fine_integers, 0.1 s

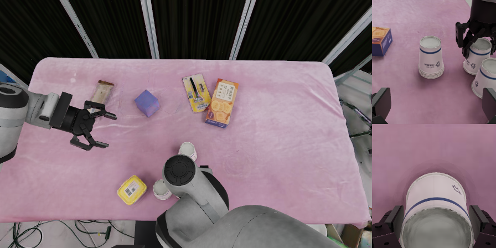R 306 -13 62, -2 -3 -100, -100 -2 2, 61. L 460 219 216, -13 -86 -50, -99 15 0, 85. Camera 233 -16 863, 37 0 -93, 1 -100 1
30575,-1293,6186,22236,-21695,45,6073,45980,21895,21608,14399,-16811,8315,8494

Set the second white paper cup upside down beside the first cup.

30427,-1478,5983,22300,-21910,193,6063,45974,21904,21615,14378,-16813,8301,8500
